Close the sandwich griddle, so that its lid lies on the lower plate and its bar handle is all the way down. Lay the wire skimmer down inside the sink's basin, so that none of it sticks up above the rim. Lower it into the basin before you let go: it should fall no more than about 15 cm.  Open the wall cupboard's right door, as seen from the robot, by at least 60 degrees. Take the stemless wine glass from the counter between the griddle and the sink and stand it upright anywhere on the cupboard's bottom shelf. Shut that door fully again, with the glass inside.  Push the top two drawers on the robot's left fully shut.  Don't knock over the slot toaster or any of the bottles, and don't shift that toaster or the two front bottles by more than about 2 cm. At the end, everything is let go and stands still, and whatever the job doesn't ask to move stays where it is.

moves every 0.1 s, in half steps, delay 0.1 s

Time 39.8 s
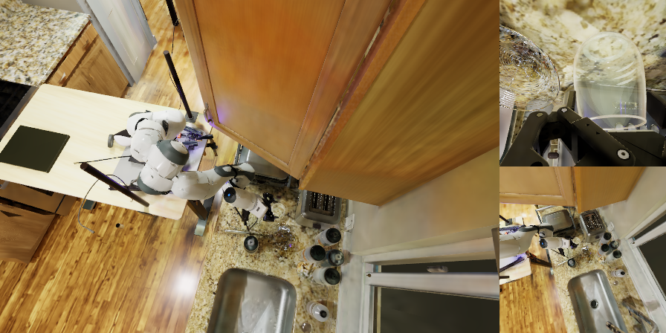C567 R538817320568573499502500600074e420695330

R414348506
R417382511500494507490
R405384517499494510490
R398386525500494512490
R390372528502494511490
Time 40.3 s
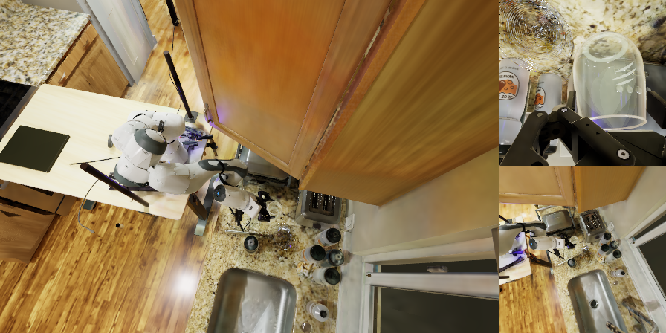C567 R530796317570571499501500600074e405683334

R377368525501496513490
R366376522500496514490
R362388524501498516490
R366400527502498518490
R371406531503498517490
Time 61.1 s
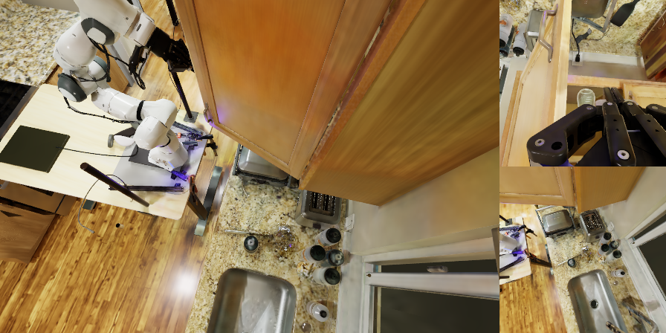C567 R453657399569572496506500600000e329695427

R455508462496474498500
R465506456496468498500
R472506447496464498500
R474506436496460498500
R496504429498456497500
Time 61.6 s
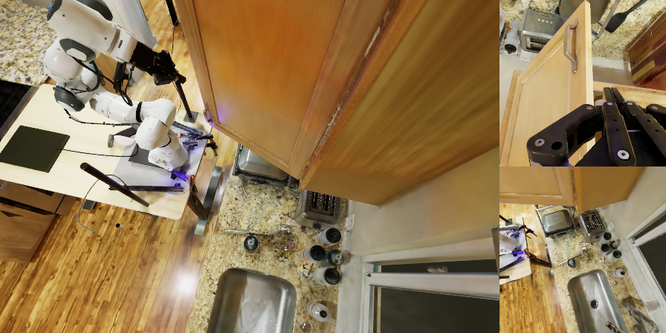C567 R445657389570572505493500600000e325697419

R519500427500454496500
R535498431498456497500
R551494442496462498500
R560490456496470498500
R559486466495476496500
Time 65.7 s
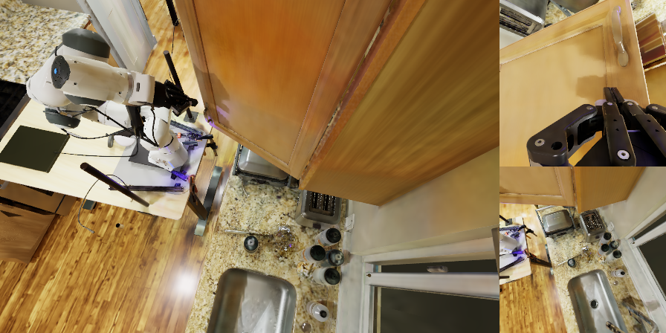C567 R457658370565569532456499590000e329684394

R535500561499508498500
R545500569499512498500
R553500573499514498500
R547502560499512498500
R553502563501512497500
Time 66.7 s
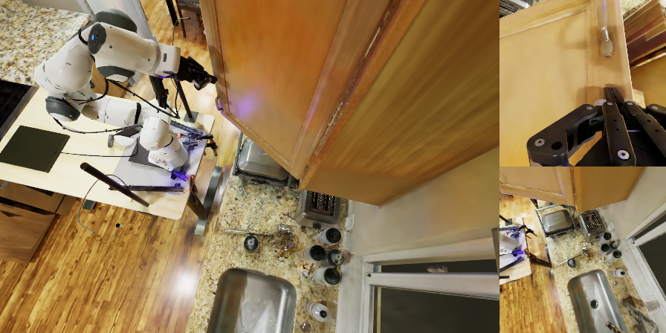C567 R472659394568568528461500592000e331681400

R579496559502512499500
R567498548500510500500
R572498547500510500500
R578496546499510498500
R587494552501512497500
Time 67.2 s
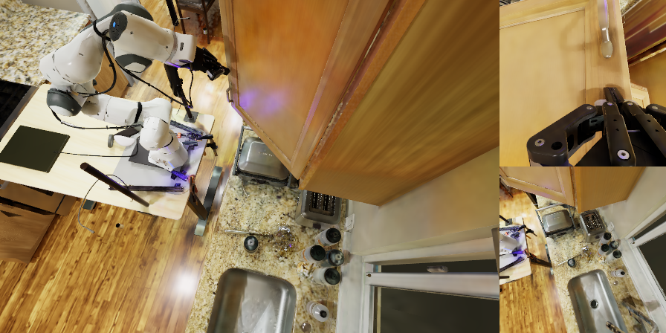C567 R482659403569568526464500593000e335677402

R573494542502510499500
R577494541500510500500
R584492540500510500500
R592486546501510497500
R578486539501508497500
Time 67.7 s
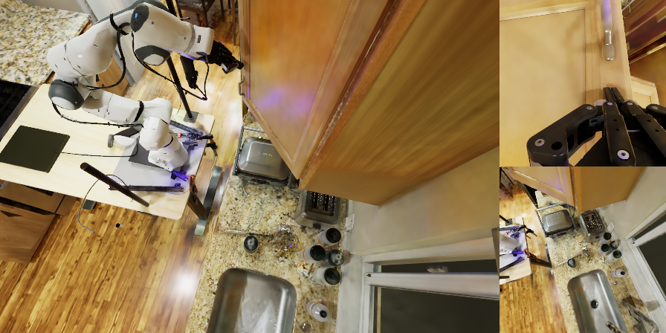C567 R495660411571567523469500595000e342671404

R584486537500508500500
R590484536500508500500
R601482541502510499500
R585482534502508499500
R591484533501508497500
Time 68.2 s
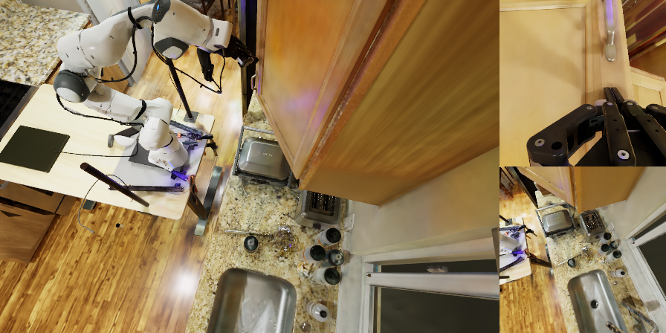C567 R507660417572567521472500596000e350665406

R595482533501508497500
R604482535501508497500
R589484530502506499500
R594484526502506499500
R599484523501508497500
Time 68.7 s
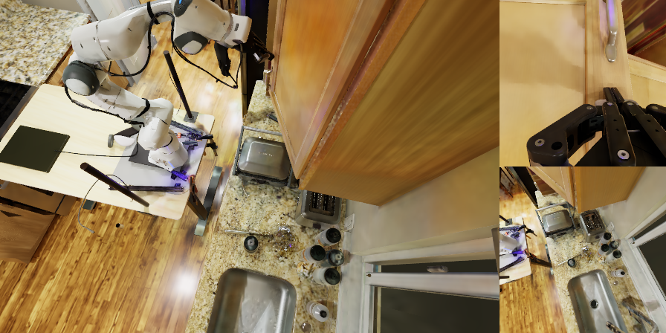C567 R522660421573566519476500597000e362658408

R609482524501508497500
R591484521499508498500
R595484516499508498500
R603484514498508497500
R604484513498508497500
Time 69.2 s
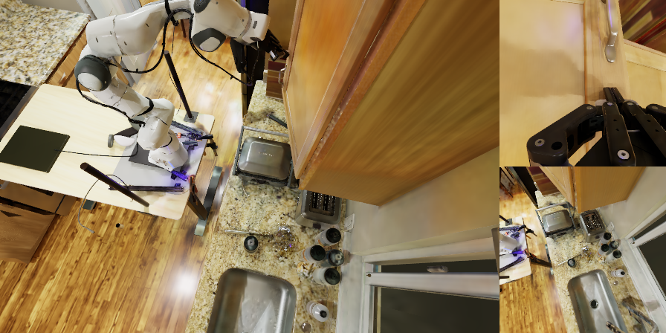C567 R534660423573566517479499598000e373654409

R620484511499508494500
R625484507499508494500
R607484506499506494500
R597484505500504496500
R582484503
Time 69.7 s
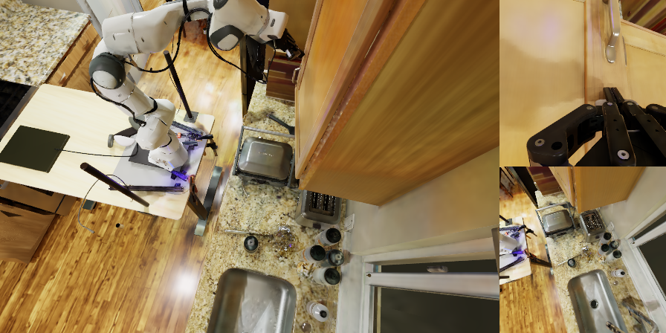C567 R548660423574566514482500598000e385652409

R564484505500504496500
R555482508
R545484512
R538484512
R535486511
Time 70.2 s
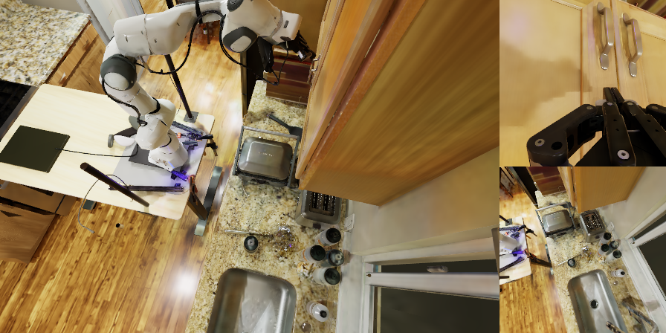C567 R557660422575565513483499599000e394651407

R534486509
R531488509
R531488509
R533488508
R530488510
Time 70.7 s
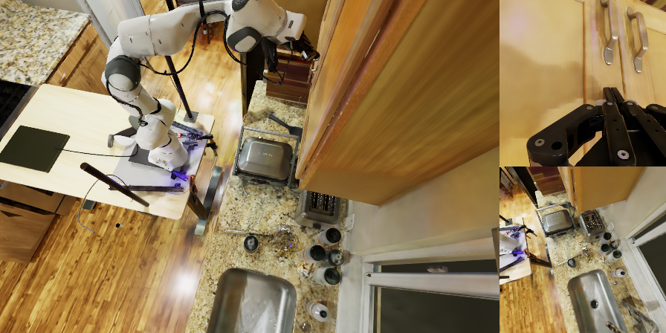C567 R560660421575565513483499599000e397651406

R525488510
R521488511
R517488513
R516488511
R515490509
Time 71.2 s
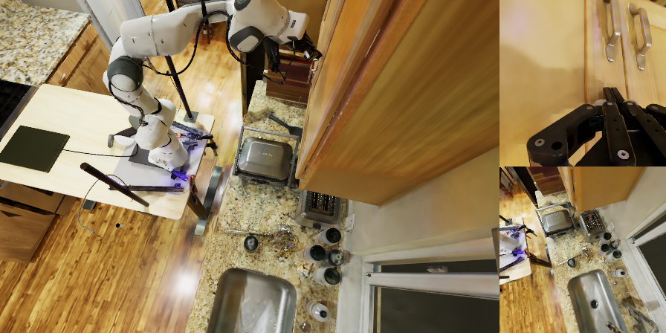C567 R562659422575565512484500599000e399651406

R515494505
R514496500
R513498499
R513498499
R485506507
R457512517501500502500
R451514519
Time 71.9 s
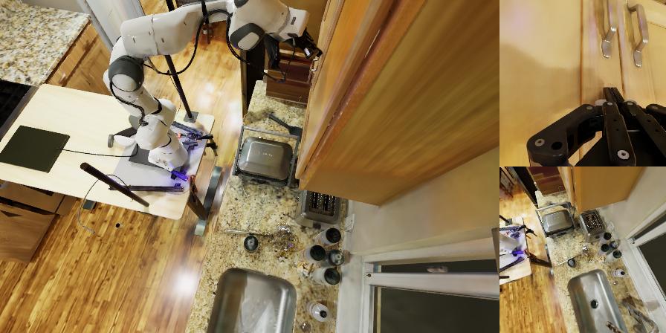C567 R562658423575565512484500599000e399651406

R436536530499500506500
R425558539501502509500
R421572544500502512500
R428584547501502513500
R435590547500502514500
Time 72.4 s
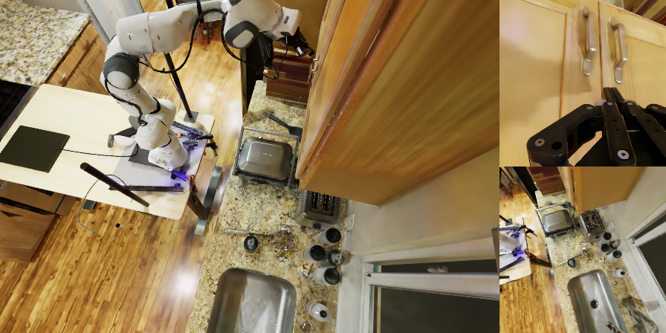C567 R556664429573567511484500599000e395651408

R441594546500502514500
R450578533500504512500
R458578531500504512500
R462580530497504511500
R466588535496504512500
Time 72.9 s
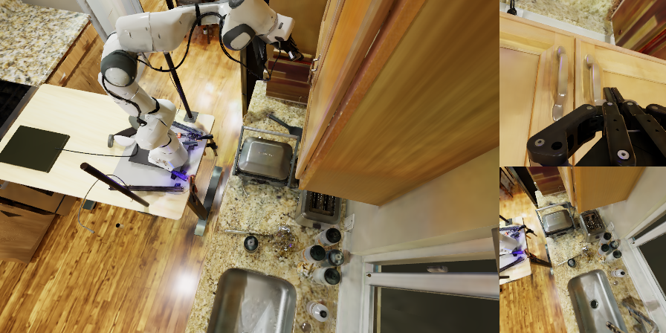C567 R550678438567573512485498599000e391652410

R470576528496504509500
R476578529497504511500
R482582528497504511500
R486590530496504512500
R489578523496504509500
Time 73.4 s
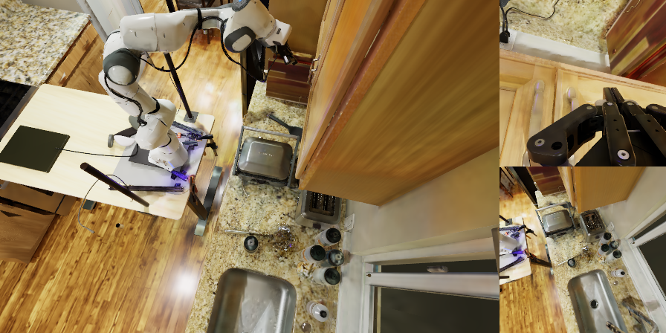C567 R547693447561579510486498599000e393652412

R491580527497504511500
R491582527497504511500
R492588533498504513500
R492576526497504511500
R491578527497502511500
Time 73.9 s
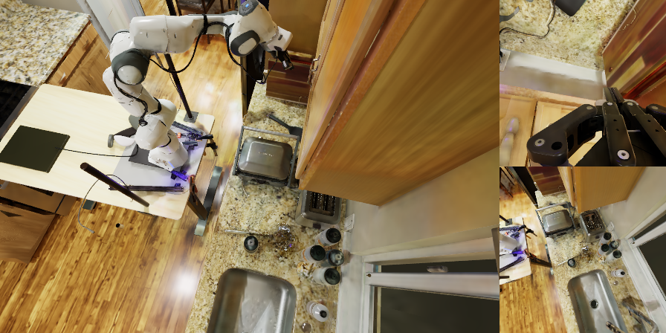C567 R547706454555583509487498599000e398652412

R492582529497502511500
R491588534497504511500
R489576528498504508500
R487578529498504508500
R486582530496504509500
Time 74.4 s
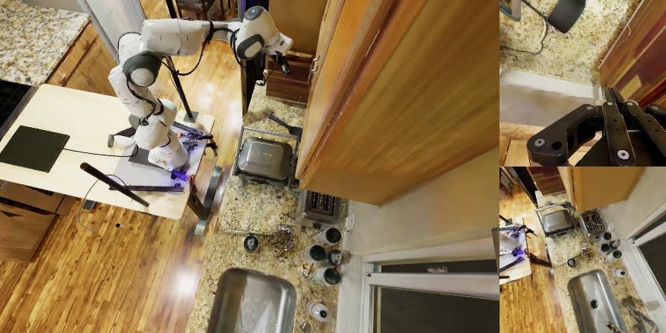C567 R547719461549587508489497599000e405652410

R482590535497504511500
R483578529498502508500
R480580529498502508500
R477584528496502509500
R473592533496504509500
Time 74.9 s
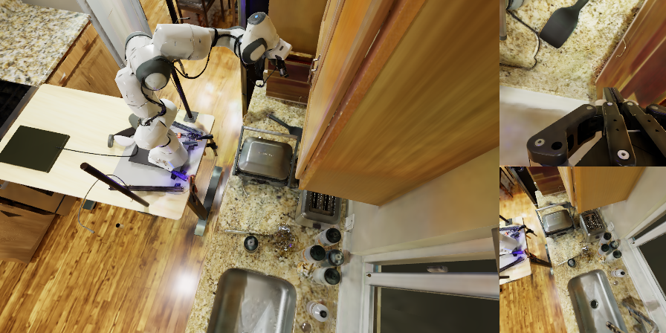C567 R545733468544590506491498600000e414653408

R476580529498502508500
R471582532498502508500
R467586534498504508500
R463592539497504507500
R464580534497502507500
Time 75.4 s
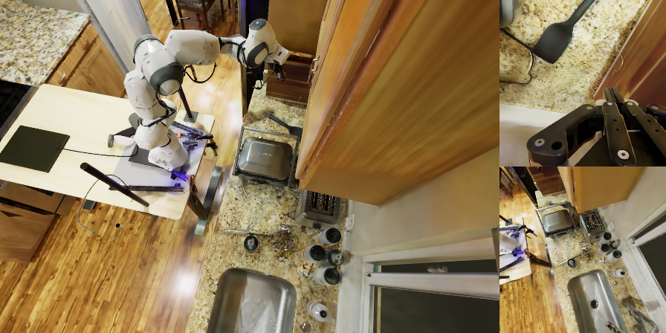C567 R543745473540591505493498600000e422656406

R463582535497502507500
R461584531497504507500
R457590534496504505500e528514518
R460578527496502505500e520512521
R457578526496502505500
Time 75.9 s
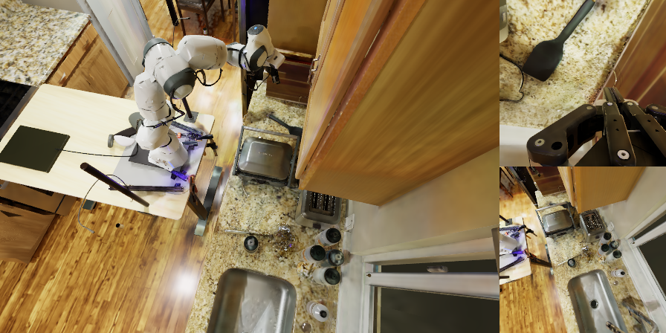C567 R538759481537593504495497600000e430659405

R455578526495504503500
R451584528494504501500
R454574521496504500500
R453576522497504502500
R450576522497504502500
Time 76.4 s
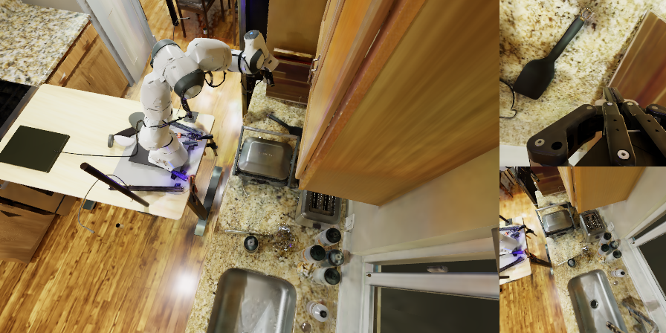C567 R532772488535594503498498600000e436662408

R445582522496504500500
R449570517496504500500
R446570519496504500500
R445570518494504499500
R440576521494504499500
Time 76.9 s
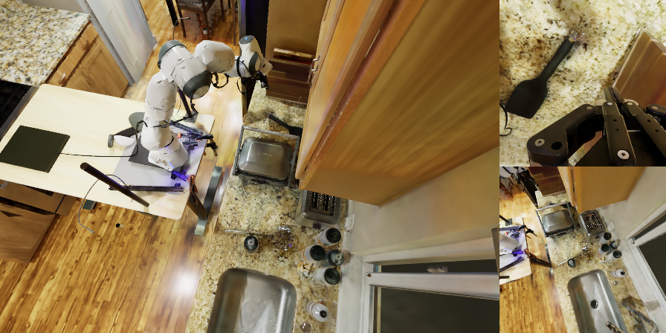C567 R526784495534594502501498600000e442666412

R446566515494504499500
R444568516494504499500
R443568514494504499500
R438574517495506496500
R446562512495504496500
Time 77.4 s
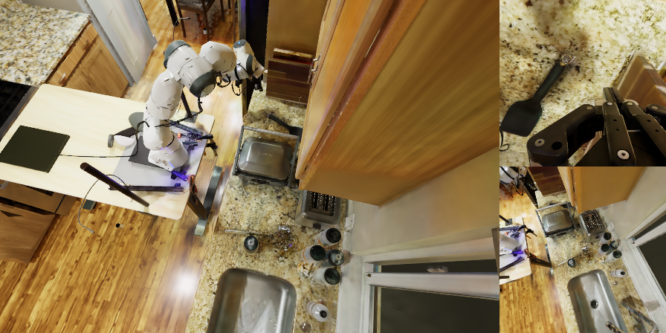C567 R516798501535594499505499600000e446671417

R446566512495504496500
R447568514495504496500
R446576515495504496500
R455564511495504496500
R457568515495504496500e498524553
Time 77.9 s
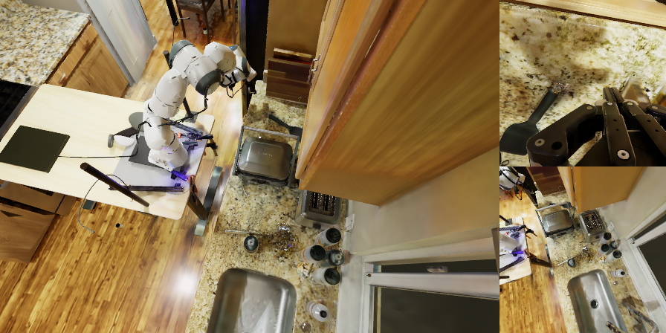C567 R507810506536593498508499600000e448676424

R463570516496504493500
R460576520495504491500
R466564517496504493500
R468570517496504493500
R472574515495504491500
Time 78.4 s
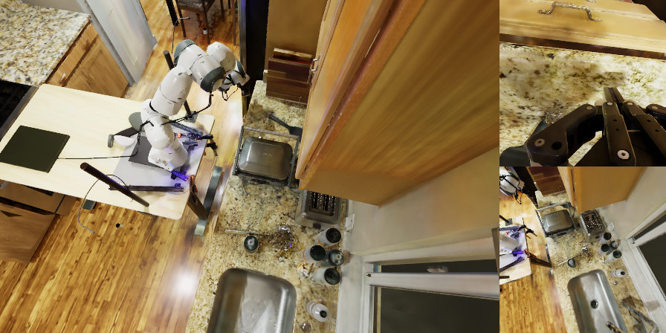C567 R500822510538592497511499599000e450682432

R472582515494504490500
R476570510494504490500
R480572510493504488500
R483574511492506486500
R483582511493506485500
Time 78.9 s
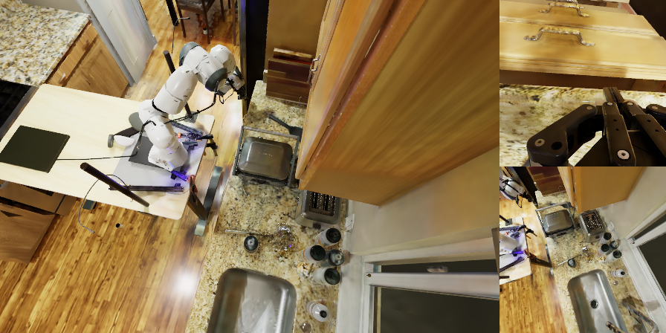C567 R494837515541591496514498599000e452692441

R486570508494504487500
R488574507493504485500
R494578506492504484500
R494584509494504483500
R494570506493502485500
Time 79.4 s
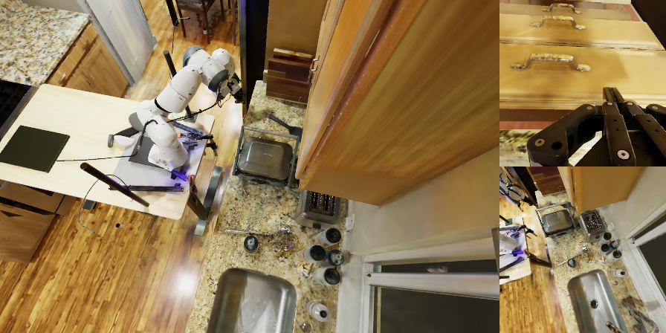C567 R490852518546589494518497598000e452704449

R497574507492502484500
R503578505493504481500
R504586507495504480500
R505572504496502482500
R508576505495502480500
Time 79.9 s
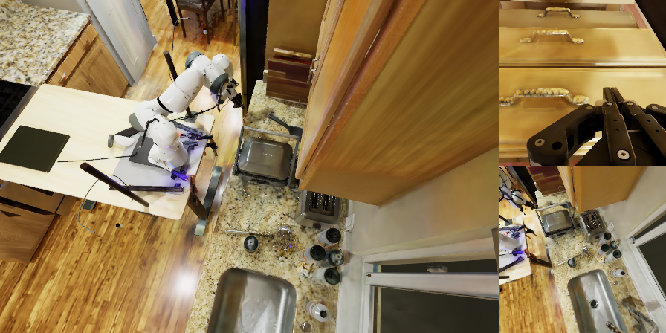C567 R489865520550586493520496598000e450716456

R512578504495502480500
R516584507495502477500
R513570506495500480500
R531546500495498484500
R550518493494498487500
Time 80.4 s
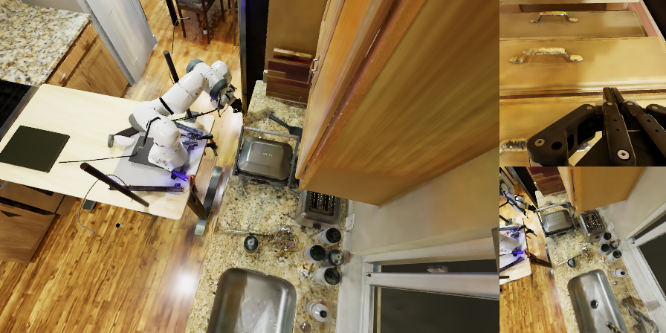C567 R489882521557582491523495597000e448730460

R567498487495498489500
R574490482495496491500
R567490482495496496500
R558494483494494499500
R544496484492492498500
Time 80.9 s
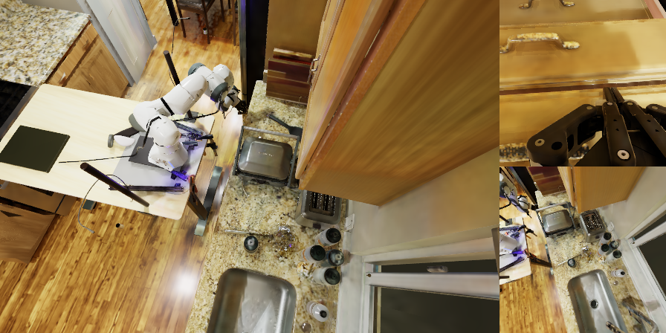C567 R499882520559580491525493597000e449735460

R546496483492492498500
R544496484492492498500
R537496487492492498500
R537496487492492498500
R534496486492492498500
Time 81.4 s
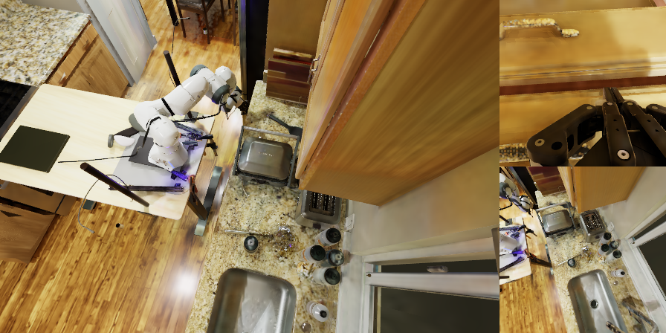C567 R504882519559580490525493597000e450736458

R534496486492492498500
R534496486492492498500
R534496486493492500500
R535496485493492500500
R532494487493492500500
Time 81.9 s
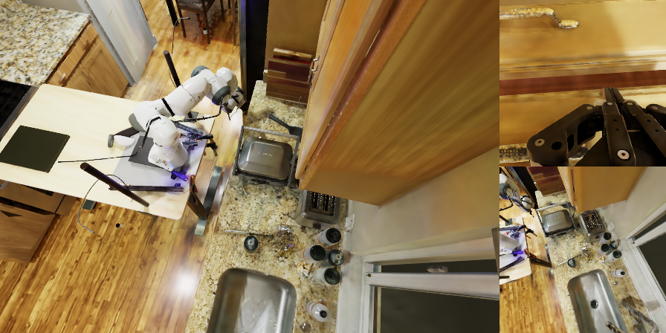C567 R508883518559580491525493597000e451737457

R531494485493494497500
R531492485492494495500
R531492485492494495500
R531490485492494495500
R530490484492494495500
R530490484492494495500
R530490484492494495500
R530490484492494495500
R505492490492494495500
R481492495492494495500
R456496501492494495500
R431498507492494495500
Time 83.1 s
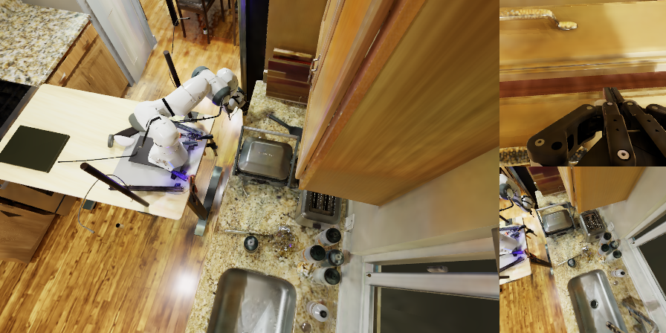C567 R507883518559581491524493597000e451737457

R415506508492496495500
R410510506491496494500
R425526500491498494500
R440540495491498494500
R469556488491498494500
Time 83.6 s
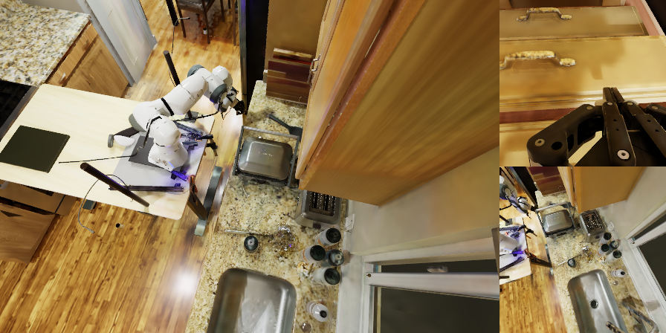C567 R493887522559581492523493597000e447740461

R495568489492498495500
R529558487494498494500
R554546485494498494500
R572526484494496494500
R578512485493494497500
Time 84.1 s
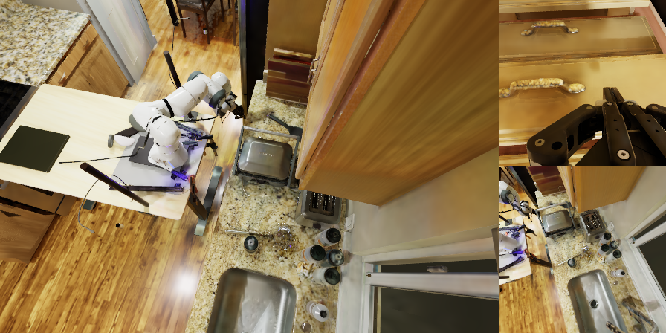C567 R495898520560580490525493596000e445750460

R559502489494492499500
R548500494493490500500
R547496492492490498500
R540496492492490498500
R540494492493492497500e495504503
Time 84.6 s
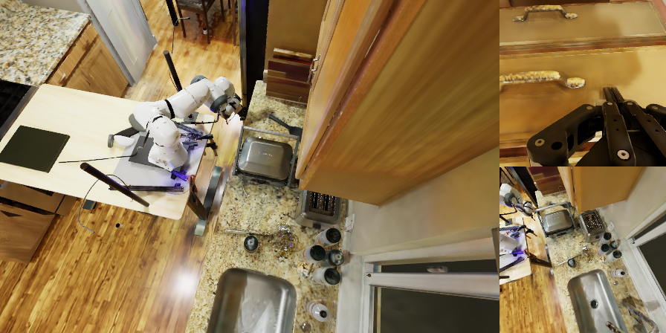C567 R502899518560580490525493596000e447754458

R540494492494492499500e495502503
R537494491492492498500
R531492493492492498500
R526492493492492498500
R526492493492494498500
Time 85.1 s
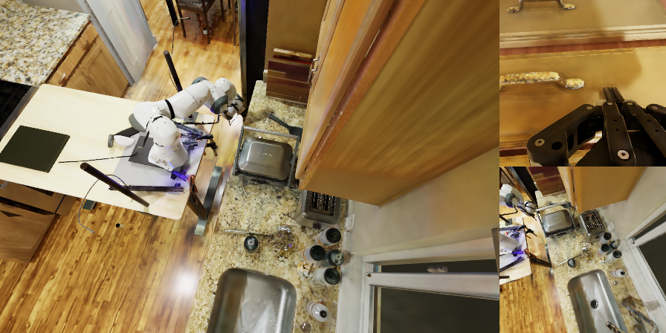C567 R507900517560580491525493597000e447755457

R526492493492494498500
R532492492492494498500
R531492490492494498500
R531492490492494498500
R531490490491494496500
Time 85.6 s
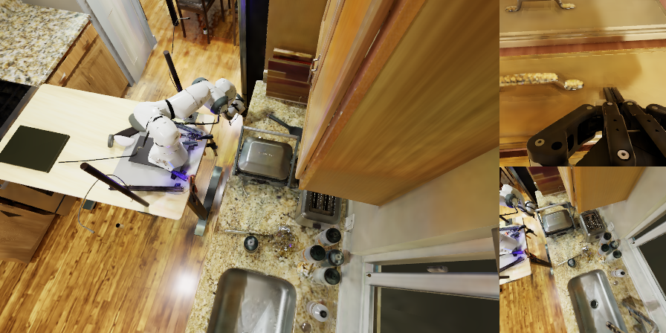C567 R507900518559580491524493597000e447755456

R530490488491494496500
R530488488491494496500
R530488488491494496500
R530488488491496496500
R530488488491496496500
R502490496494496499500
R473492505497498499500
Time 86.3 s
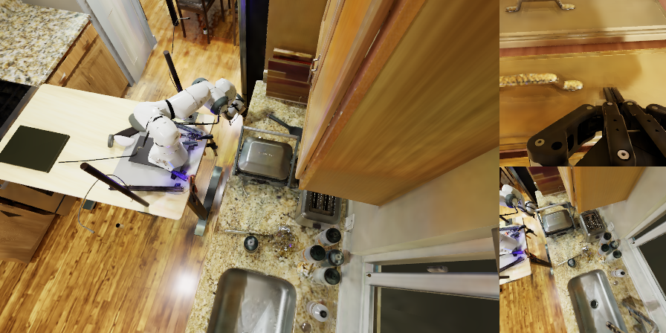C567 R508900518559580491524493597000e447756457

R451492512500500500500
R420466515500498504500
R394440511498496508500
R398394499497496514500
R413352485496494517500
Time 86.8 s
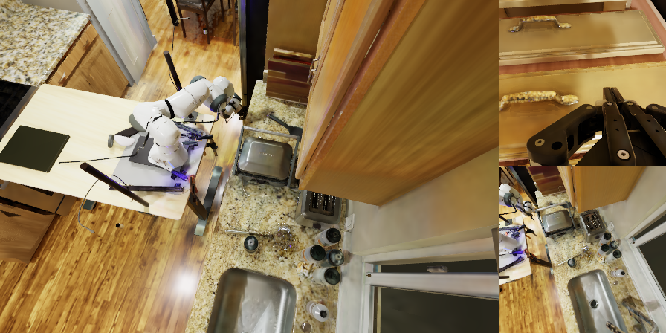C567 R498899522557582494525490596000e446752459

R444368471494496513500
R459352453492496517500
R463346436492498521500
R465380437491498520500e513346475
R470364436491494520500e509338461
